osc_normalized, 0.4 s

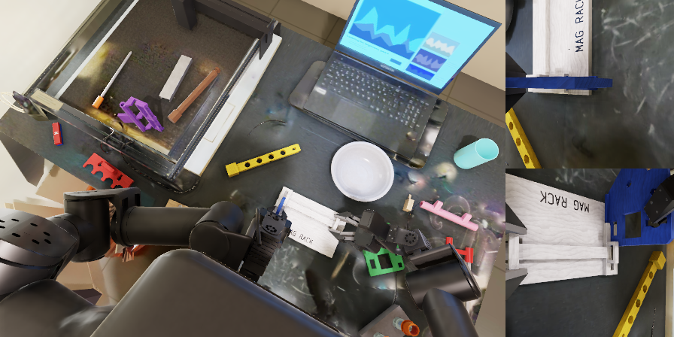R 355 -145 29, -5 71 -71, 100 7 0, 35. L 291 16 102, 49 2 -87, -5 100 0, 8. Camera 166 16 899, 24 13 -96, 49 -87 0

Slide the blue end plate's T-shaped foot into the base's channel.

[0.000, 0.000, 0.000, 0.000, 0.000, 0.000, 1.00, 0.086, 0.004, 0.000, 0.000, 0.000, 0.000, 1.00]
